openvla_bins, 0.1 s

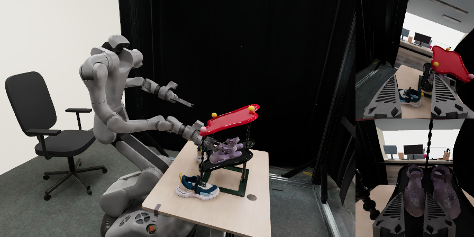R 254 176 1329, 89 43 -14, -30 32 -90, 72. L 90 -89 1527, 89 43 -16, -19 2 -98, 119. Camera 786, 0 -94 -34

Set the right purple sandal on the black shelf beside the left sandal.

128 128 128 128 128 128 139 128 128 128 128 128 128 252
